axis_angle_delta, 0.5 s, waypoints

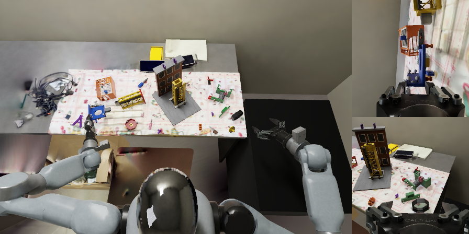R 417 -435 246, 75 34 -57, 40 -92 -2, 101. L 539 459 89, 92 25 -30, -29 -8 -95, 38. Camera -1 -19 1221, 43 -1 -90, -2 -100 0

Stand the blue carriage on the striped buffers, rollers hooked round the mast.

left position: 1.4 -0.6 1.2; rotation: -0.32 0.95 0.05 20.9; gripper: 0.0
